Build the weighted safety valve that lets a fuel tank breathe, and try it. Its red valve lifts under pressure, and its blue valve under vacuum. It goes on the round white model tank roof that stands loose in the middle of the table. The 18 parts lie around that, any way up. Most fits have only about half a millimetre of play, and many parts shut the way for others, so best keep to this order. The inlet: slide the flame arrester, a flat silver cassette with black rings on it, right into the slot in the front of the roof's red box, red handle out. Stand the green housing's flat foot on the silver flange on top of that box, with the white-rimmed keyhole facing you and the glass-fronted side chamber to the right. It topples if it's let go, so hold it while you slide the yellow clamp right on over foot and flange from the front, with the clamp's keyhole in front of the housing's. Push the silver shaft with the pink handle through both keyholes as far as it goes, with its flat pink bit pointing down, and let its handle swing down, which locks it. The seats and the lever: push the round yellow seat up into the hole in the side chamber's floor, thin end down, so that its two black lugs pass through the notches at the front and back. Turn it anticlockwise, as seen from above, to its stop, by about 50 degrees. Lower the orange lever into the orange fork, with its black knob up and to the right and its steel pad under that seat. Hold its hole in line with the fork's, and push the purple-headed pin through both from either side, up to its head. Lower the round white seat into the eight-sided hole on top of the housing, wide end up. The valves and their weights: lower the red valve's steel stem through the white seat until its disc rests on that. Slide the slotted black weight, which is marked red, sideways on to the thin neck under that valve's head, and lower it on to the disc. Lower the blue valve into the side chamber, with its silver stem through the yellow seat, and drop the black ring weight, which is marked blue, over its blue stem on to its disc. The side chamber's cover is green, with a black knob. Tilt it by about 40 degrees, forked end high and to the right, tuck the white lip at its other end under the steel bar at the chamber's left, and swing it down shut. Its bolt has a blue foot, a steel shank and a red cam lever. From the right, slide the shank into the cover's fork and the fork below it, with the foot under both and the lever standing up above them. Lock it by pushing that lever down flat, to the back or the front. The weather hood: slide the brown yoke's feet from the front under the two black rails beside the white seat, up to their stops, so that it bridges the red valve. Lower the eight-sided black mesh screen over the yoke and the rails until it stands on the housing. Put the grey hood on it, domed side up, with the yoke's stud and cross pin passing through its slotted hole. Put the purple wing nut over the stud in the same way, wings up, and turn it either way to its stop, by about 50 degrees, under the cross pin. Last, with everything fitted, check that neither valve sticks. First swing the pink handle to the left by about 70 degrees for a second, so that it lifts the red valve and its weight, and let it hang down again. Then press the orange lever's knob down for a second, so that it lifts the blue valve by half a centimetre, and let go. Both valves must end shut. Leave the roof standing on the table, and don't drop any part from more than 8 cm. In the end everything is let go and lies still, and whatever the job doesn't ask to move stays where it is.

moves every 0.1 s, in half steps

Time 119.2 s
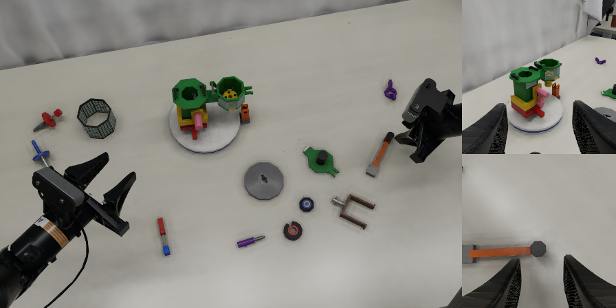C565 R585734371456586526551499586032 L453694335558519579581499441052

R479540507
R479538507
R483530504
R488522502
R492512499
